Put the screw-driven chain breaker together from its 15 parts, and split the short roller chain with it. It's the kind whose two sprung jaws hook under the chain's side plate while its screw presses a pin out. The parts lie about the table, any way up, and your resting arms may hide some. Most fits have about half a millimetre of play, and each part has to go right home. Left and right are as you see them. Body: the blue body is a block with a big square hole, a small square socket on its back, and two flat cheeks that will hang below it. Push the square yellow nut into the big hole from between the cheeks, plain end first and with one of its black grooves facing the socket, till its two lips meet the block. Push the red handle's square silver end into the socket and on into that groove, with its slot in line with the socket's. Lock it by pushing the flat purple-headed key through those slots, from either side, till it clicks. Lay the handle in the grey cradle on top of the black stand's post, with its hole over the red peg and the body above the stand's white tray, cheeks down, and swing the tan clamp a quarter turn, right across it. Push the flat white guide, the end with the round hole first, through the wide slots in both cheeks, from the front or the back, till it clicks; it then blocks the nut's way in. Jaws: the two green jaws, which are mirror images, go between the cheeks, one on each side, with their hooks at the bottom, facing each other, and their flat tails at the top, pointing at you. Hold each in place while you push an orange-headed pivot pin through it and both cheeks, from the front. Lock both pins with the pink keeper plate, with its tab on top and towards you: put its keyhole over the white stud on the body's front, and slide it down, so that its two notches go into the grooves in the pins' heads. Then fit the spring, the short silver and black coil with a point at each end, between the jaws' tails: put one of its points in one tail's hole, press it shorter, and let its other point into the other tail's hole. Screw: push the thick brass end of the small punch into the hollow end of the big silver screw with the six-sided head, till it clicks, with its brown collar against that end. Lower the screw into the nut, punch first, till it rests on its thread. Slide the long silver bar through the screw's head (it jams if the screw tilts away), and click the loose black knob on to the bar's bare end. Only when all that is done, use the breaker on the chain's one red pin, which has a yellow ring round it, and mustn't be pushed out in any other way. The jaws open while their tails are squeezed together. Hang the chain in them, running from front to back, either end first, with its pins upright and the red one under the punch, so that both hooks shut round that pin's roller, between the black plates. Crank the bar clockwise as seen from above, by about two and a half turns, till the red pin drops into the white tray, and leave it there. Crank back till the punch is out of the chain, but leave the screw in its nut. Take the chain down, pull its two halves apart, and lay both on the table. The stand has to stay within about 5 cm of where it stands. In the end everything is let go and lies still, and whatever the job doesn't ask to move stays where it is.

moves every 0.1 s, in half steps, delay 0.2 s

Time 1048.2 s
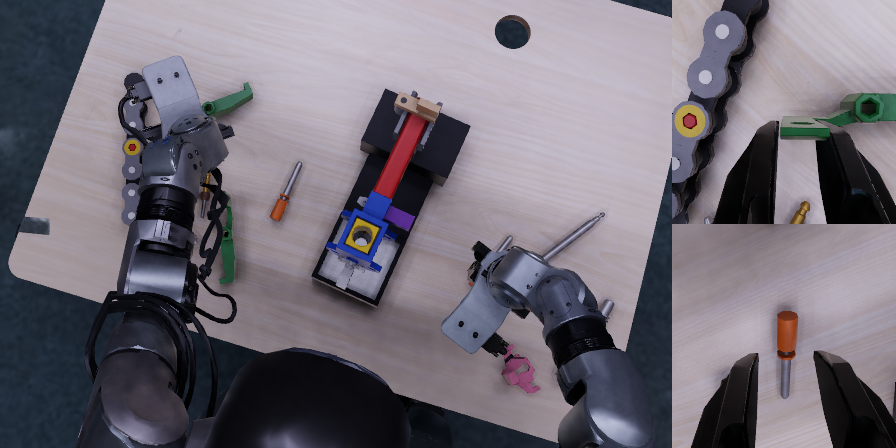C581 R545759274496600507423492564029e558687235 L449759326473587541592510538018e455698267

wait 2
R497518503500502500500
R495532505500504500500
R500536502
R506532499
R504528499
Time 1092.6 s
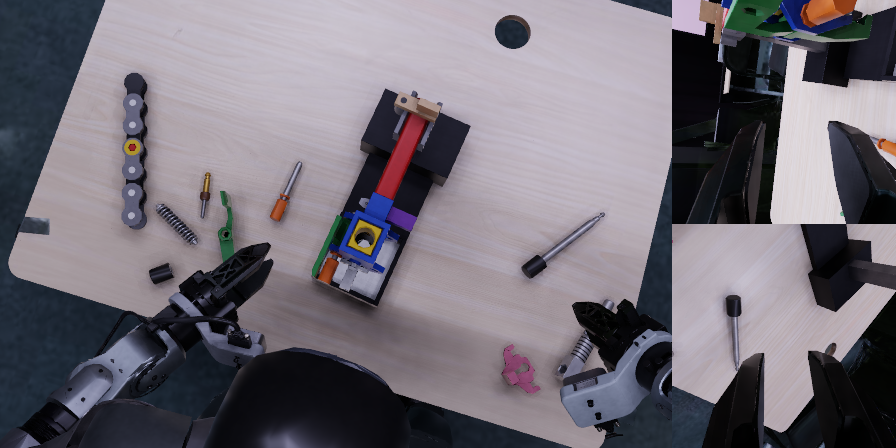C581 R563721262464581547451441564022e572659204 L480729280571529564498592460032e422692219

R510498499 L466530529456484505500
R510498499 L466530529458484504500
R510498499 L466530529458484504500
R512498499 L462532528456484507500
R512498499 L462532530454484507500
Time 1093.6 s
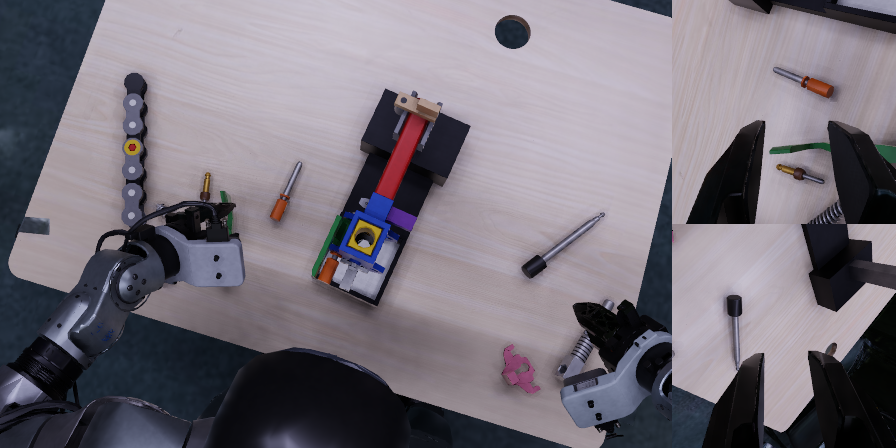C581 R563721262465581547450441564022e572659204 L469741291556571542505548413032e421694232

R512498499 L469524516468488506500
R512498499 L472520513475490506500
R510498499 L474516513479490505500
R510498499 L475512517483490504500
R510498499 L477510514484492504500
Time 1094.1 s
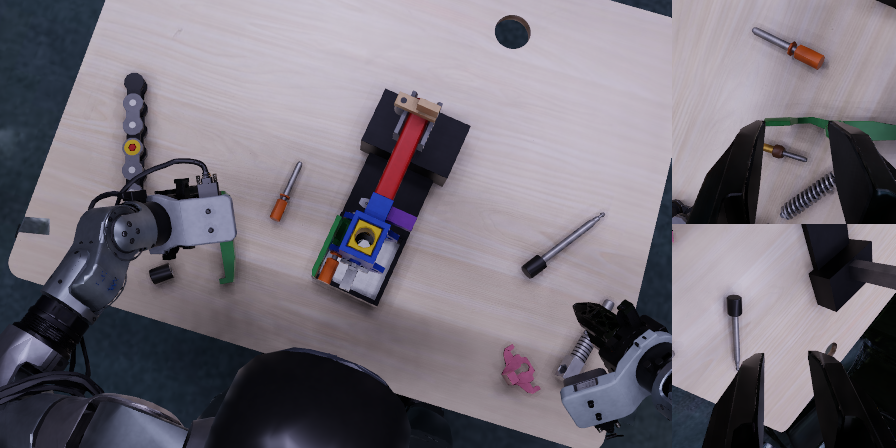C581 R563721262465581547450441564022e572659204 L465746295551582527510525404032e423695241

R512498499 L481506513488494503500
R512498499 L483504513490494502500
R508498500 L483504515490494502500
R508500500 L483504515490492502500
R508500500 L483504515490492502500
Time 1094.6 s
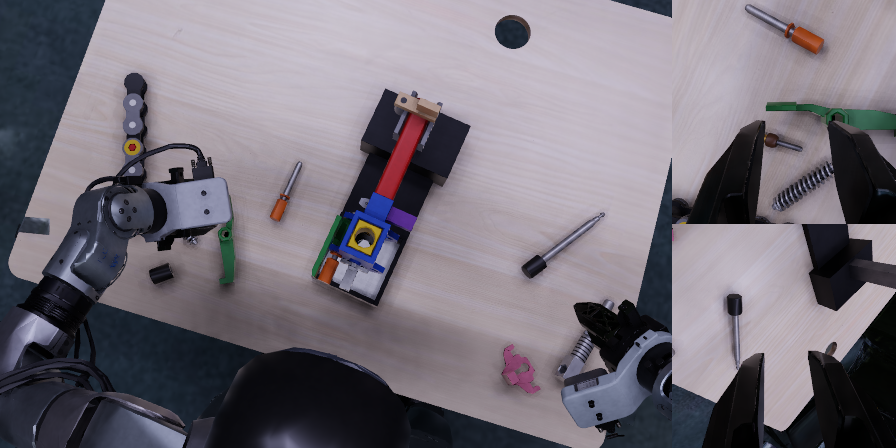C581 R564721262465581547450441564022e572659204 L462749296549585520513515402032e425695245

R508500500 L485502512494494501500
R508500500 L488498511
R508500500 L492496510
R508498500 L494492510
R508498500 L495492512
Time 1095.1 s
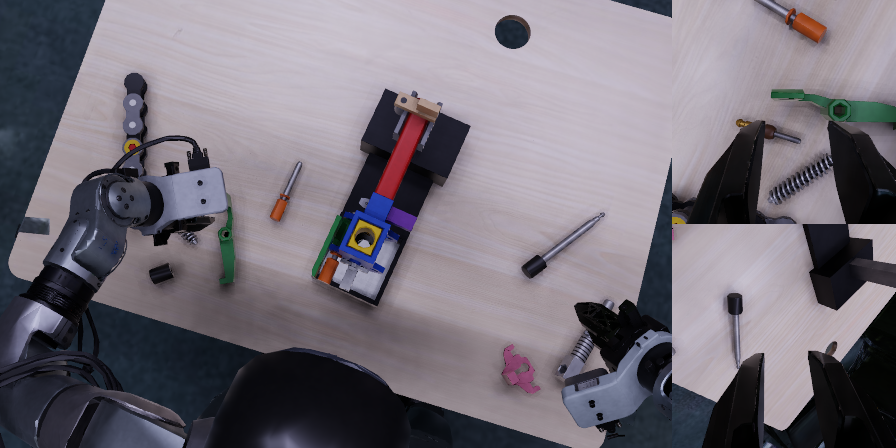C581 R564721262465581547450441564022e572659204 L461750297547587516516509402032e426695247

R508500500 L495492512
R508500500 L495492512
R506498500 L495492512
R506498500 L495492512
R506498500 L495492512
R506498500 L495492512
R506498500 L494494510
R506498500 L494496508
R506498500 L495498505
R506498500 L497498505
R506498500 L499498504
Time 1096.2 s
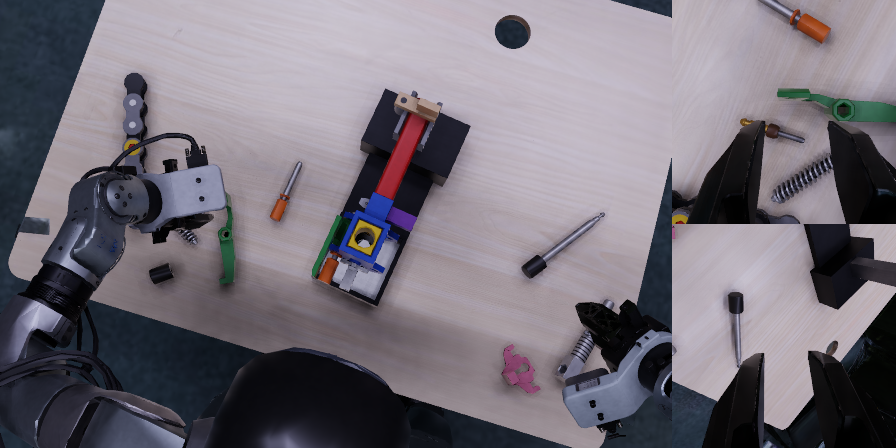C581 R564721262465581547450441564022e572659204 L461750298547587516516510402032e425695248

R506498500 L499498502
R504500499
hold
hold
hold
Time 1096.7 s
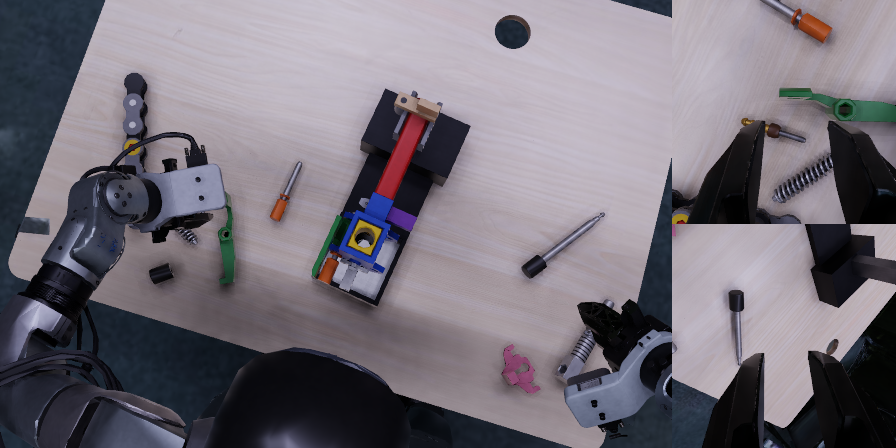C581 R565721262466581547450442564022e572659204 L460749298547586517516510402032e426695248

L507512504
L514524507
L512524505
L509526502
L509524504
L511524503
L507522502
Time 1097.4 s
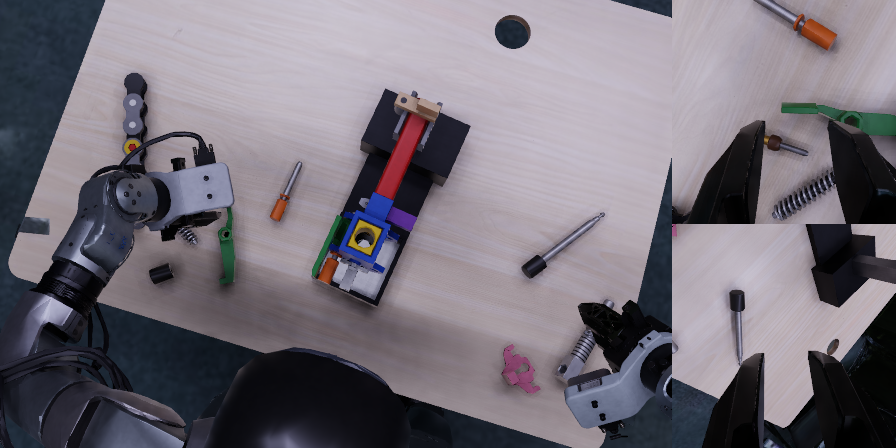C581 R565721262466581547450442564022e572659204 L463753299548586517517510402032e428697249

L507520502
L509518504
L509518502
L508518500
L506512500
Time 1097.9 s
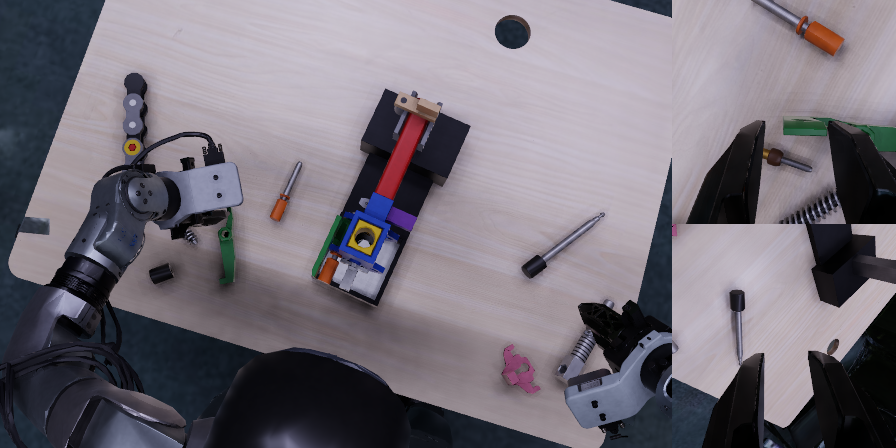C581 R565721262466581547450442564022e572659204 L465756300548586517517510402032e430699250

L504508501
L502504500500502502467
L502504500500502502467
L502502500500502502481
L502502500500502502482
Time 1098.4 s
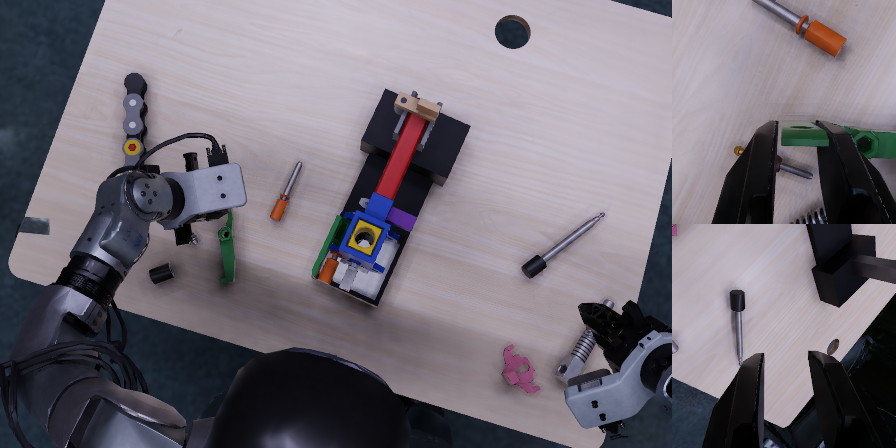C581 R565721262466581547450442564022e572659204 L465758300548586517517509402018e432699251

L502502500500502502482
L504502499500502502482
hold
hold
hold
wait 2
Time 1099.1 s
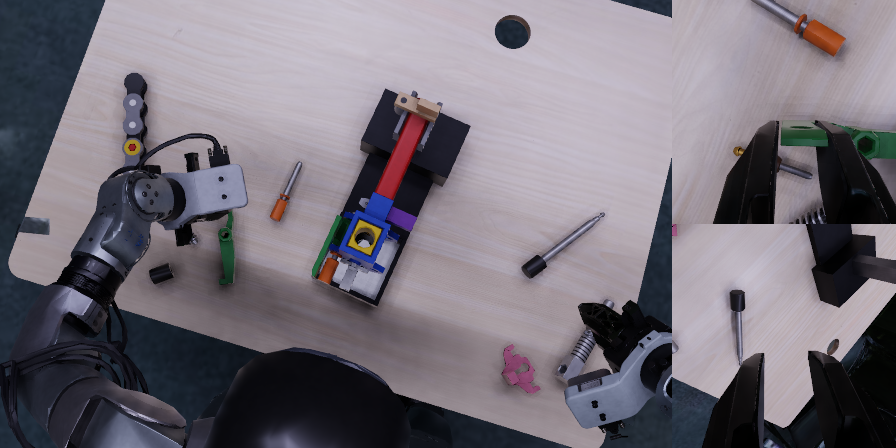C581 R565721262466581547450442564022e572659204 L465758300547587516516510402018e431699251

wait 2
R481494513495506514511 L500478500
R463490526490510527511 L498452500
R447484536489514538507 L502442501514506497490
R444486533486516541500 L505446503525508494490
R442484533486516543500 L515456502537512491490
R443484537486516543500 L520456507543514489490
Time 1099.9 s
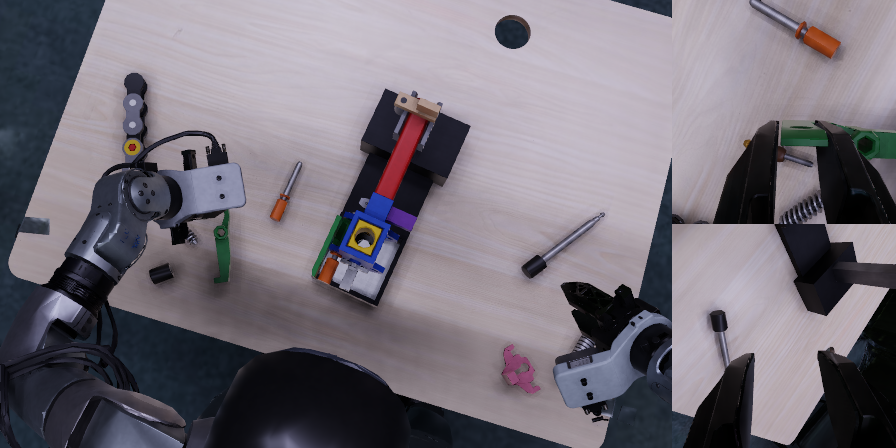C581 R559719266457578546462439569033e572663207 L465753299546587519514514402018e429697249

R446484538488516542500 L522456507547514490490
R444482539488516542500 L522456507548516492490
R444482539488518540500 L526454504548516492490
R442480541488516540500 L527452501546516493490
R442480539488516542500 L529450499546516493490
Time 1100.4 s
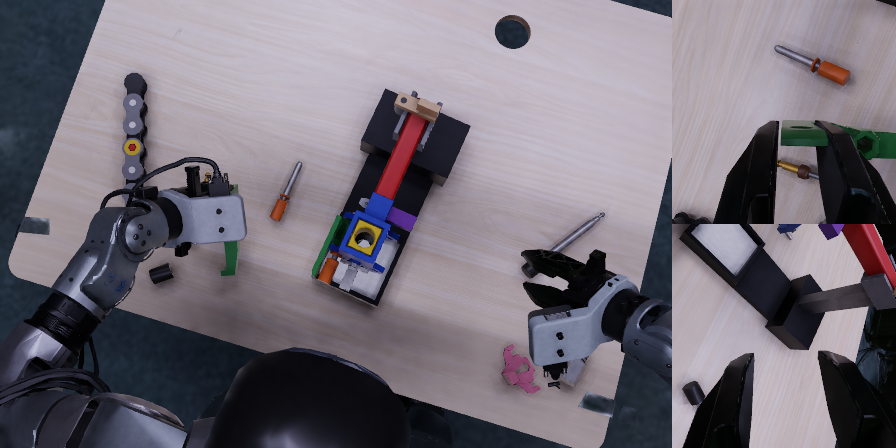C581 R547716274441567545490438578033e572669212 L469745299554575538507541409018e424696241

R440478540488514542500 L530448497546516493490
R440478540488514542500 L533446494545516491490
R440476540488514542500 L535444493545516491490
R440476540488514542500 L537442493545516491490
R438476540488512540500e481538523 L537442491544516493490
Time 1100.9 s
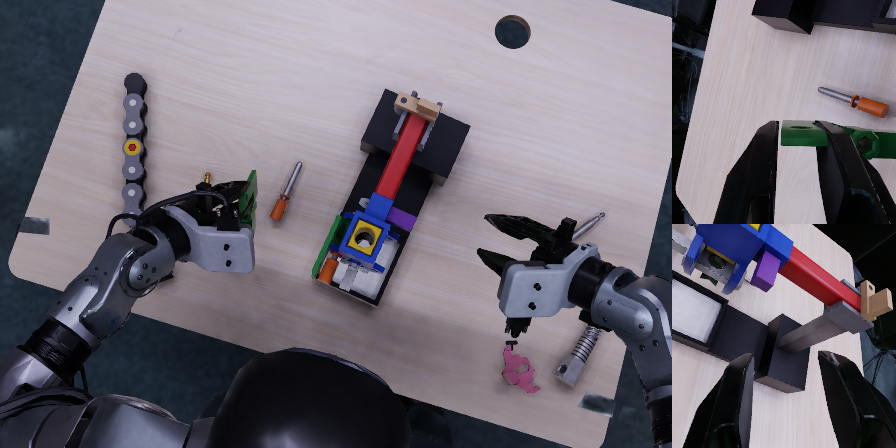C581 R536712283429551548518447583033e570675217 L475736298563557554501568427018e423696235

R439474542489514540500e479538524 L538442486544516493490
R443470543491514539500 L539440484544516493490
R446472540491514539500 L543438483542516494490
R446472538491512539500 L545438480542516494490e509512487
R457474534493510531500 L547436480542516494490e512514491
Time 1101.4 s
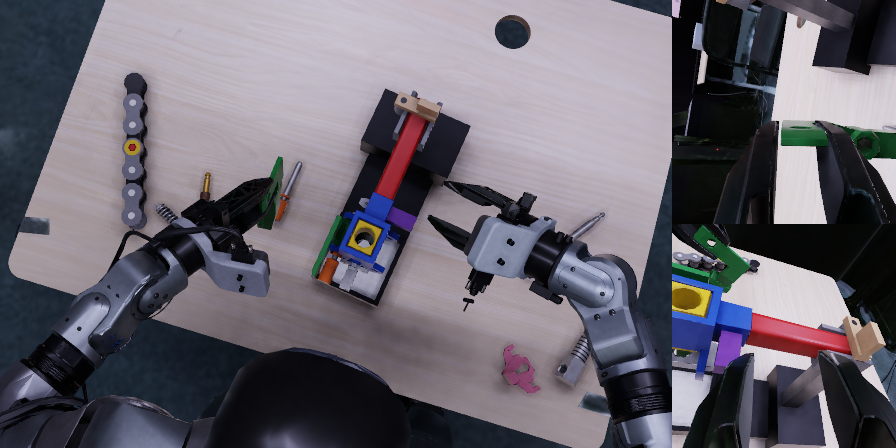C581 R524709291422534552541464584033e566682222 L483723297571534562498589454018e423696232

R466478527496508524500 L547434480542516494490
R478482518500504515500 L547430482544516493490
R484484510500500508500 L552428479542518494490
R489486505 L535454483528512495490
R488486503 L534454481526512496490
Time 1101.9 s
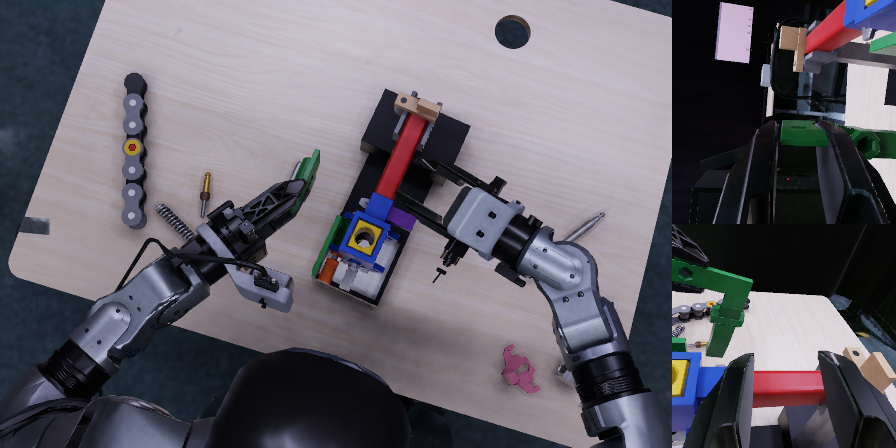C581 R517707297421523557553478582033e563686225 L493709294579510561499599484018e425698232

R488486501 L536450480528512495490
R490486501 L535452483524510496490
R488484503505498503500 L531460484520508497490
R488486501505496503500 L527464485518508498490
R488486501505496503500 L528464487518508498490
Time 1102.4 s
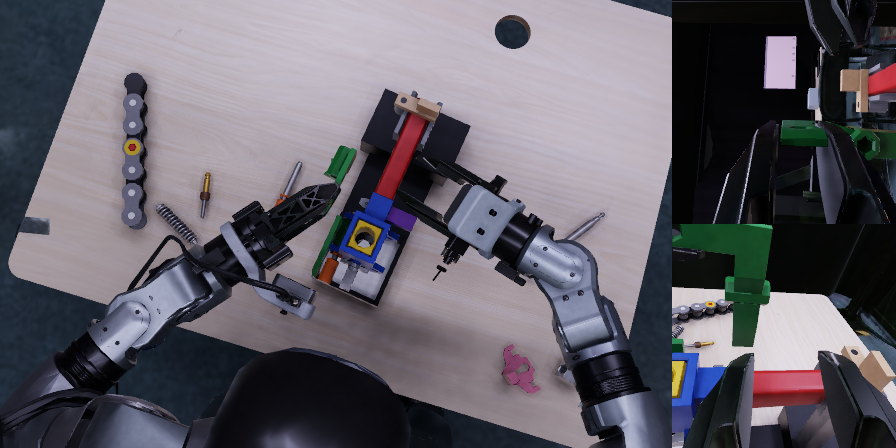C581 R517707297421523557553478582033e563686225 L500698291584495554502600506018e427701235

R488486501505496503500 L522470488514506499490
R488488501 L516480490508504498490
R488488501 L512484491506504499490
R488488501 L513486493506504499490
R490488501 L513486493506504499490
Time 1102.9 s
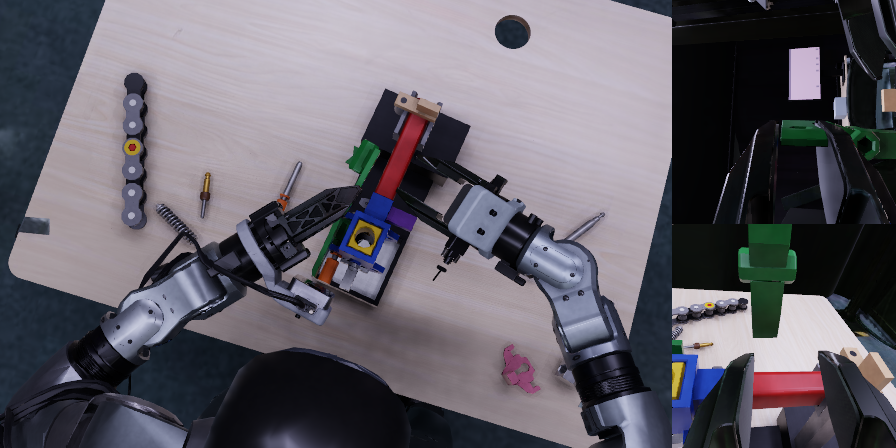C581 R517707297421523557553478582033e563686225 L505691290586488550504598517018e430702237

R490488501 L511490493
R492490500 L509492494502502500490
R492490500 L509490494504502499490
R492490500 L509490494
R492490500 L507492494
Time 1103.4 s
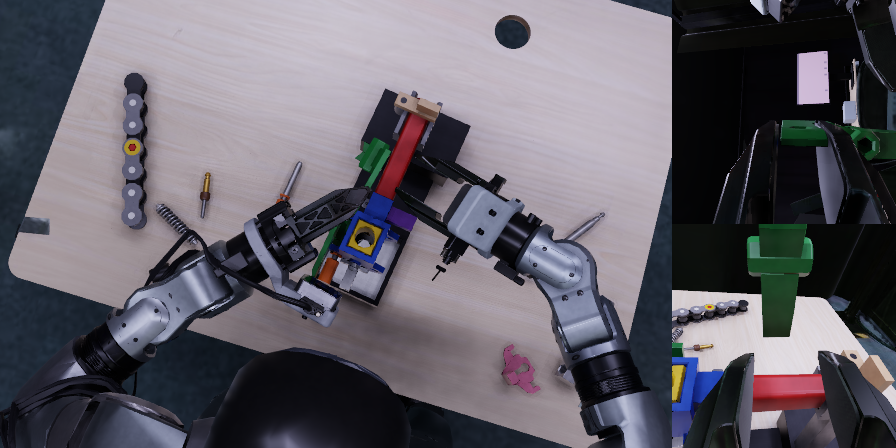C581 R517707297421522557553478582033e563686226 L507688289586485548505598521018e431703239

R492490500 L503494495
R492490500 L503498495
R492490500 L501498496
R492490500
R492492502
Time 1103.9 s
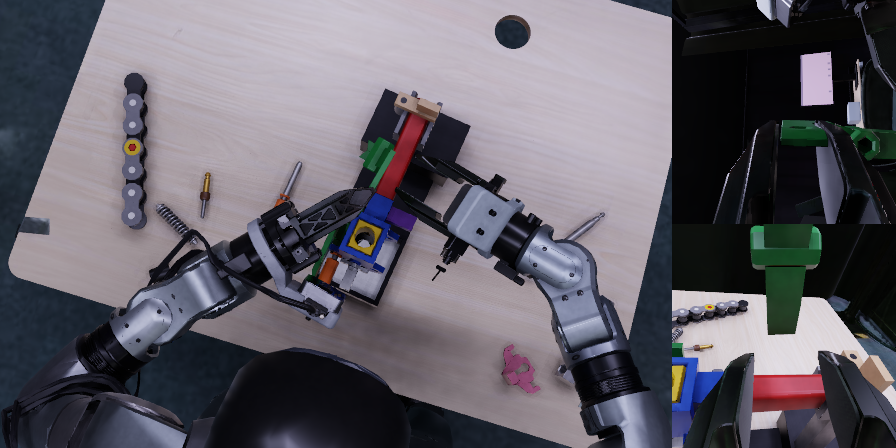C581 R517707297421522557553478582033e563686226 L508687289587484547505597523018e431703239

R494494501
R498496500
hold
hold
hold
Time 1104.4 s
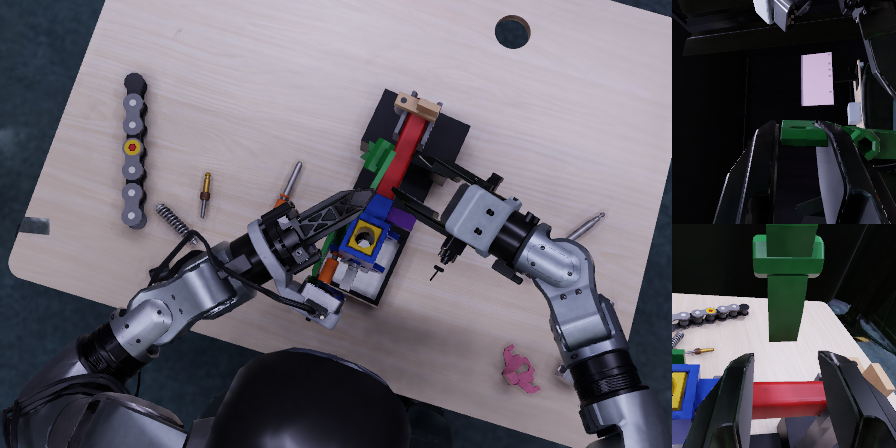C581 R516706297420521557552477582033e563687226 L508687288587484547505597523018e431703239

hold
R487502507
R479504514500498502500
R475508517
R488514511
R490512509496500499500
R490510509
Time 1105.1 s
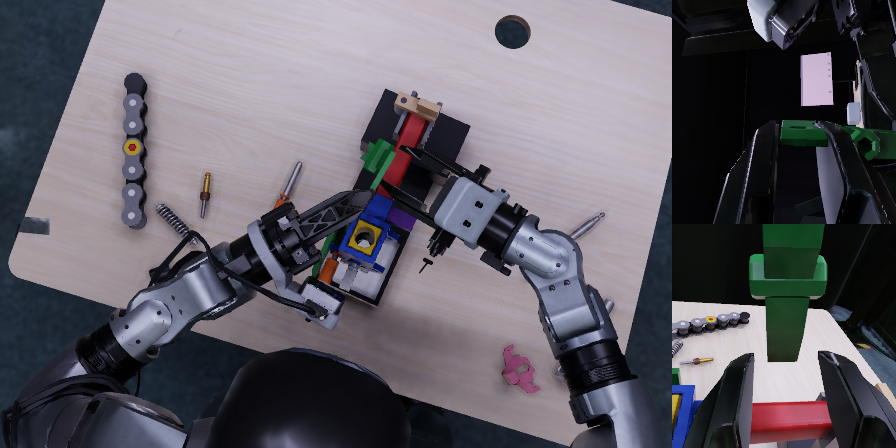C581 R513705299419519556552477582033e561688228 L508687288587484547505597522018e431703239

R487510507
R489510507
R489510507498500500500
R489510507
R489510507
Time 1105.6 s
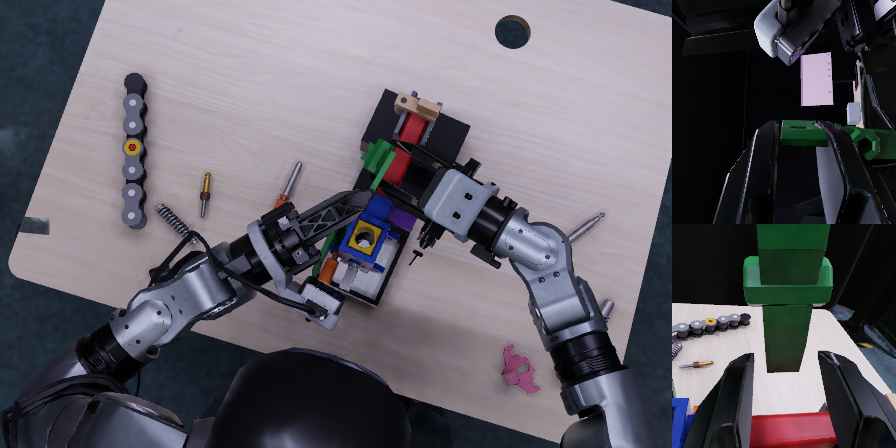C581 R510706301419519556552478583033e559688230 L508687288587484547505597522018e431703239

R491506504
R494506501
R496506501
R496506499500500498467
R498506499500500498467
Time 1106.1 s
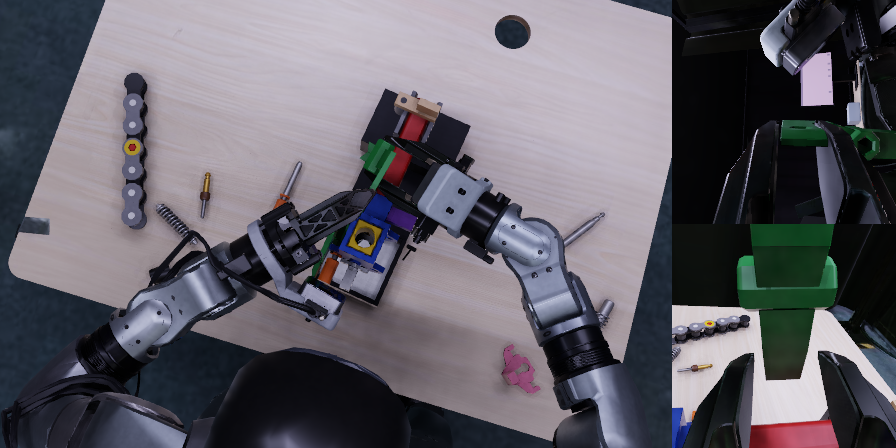C581 R509706302419519556552479583033e558689231 L508687288587484547505597522018e431703239

R500504502500502498481
R500504502500502498481
R500504502500502498481
R500504502
R500504502
R500504502
R500504502
hold
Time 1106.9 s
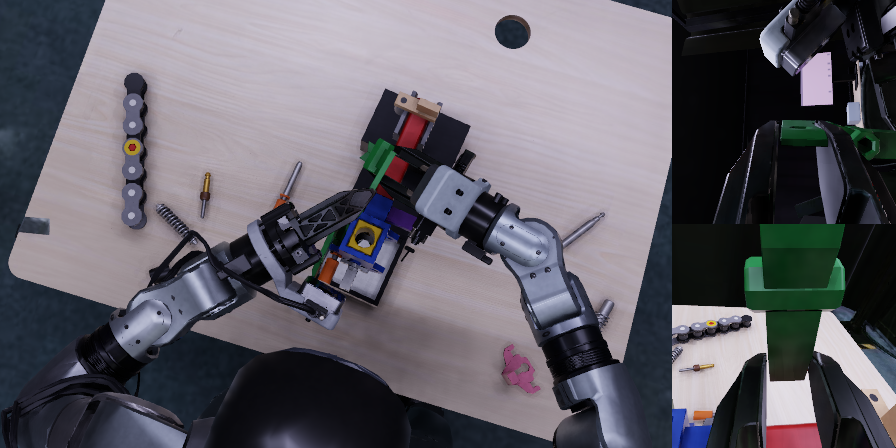C581 R509707301419519555552479583020e558689231 L508687288587484547505597522018e431703239

L500500500502500500514
L500500500502500500512
L500500500502500500509
R497498497
R497498497
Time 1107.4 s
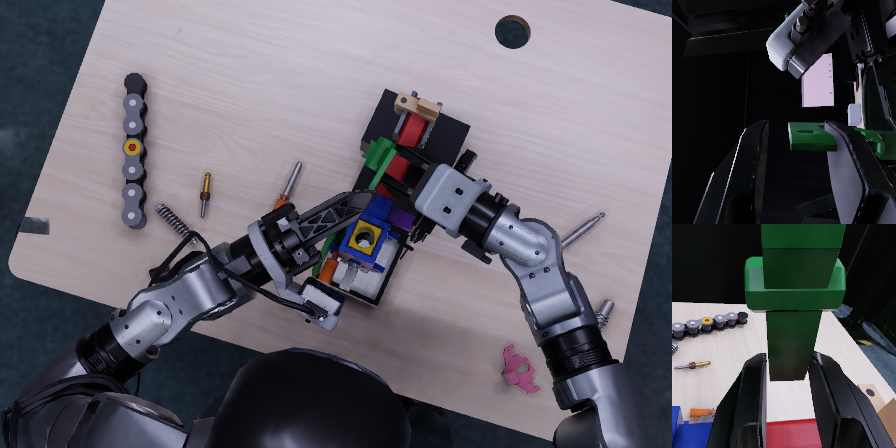C581 R509707302420520557553479582020e558689231 L508687288587484547506597523029e431703239

R498498499
hold
hold
R498498499
R498498499
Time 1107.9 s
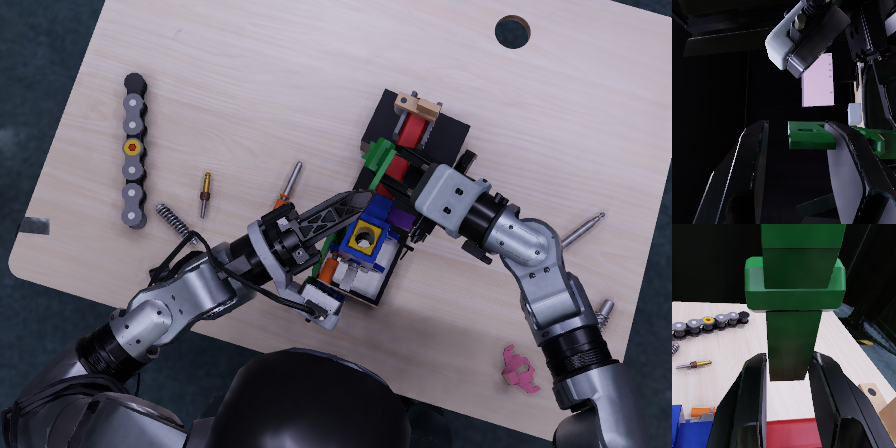C581 R509707302420520556553479582020e558689231 L508687288587484547506597523029e431703239

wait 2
L483502492
L467504484
L444504475
L433500472
L425498490494496493500
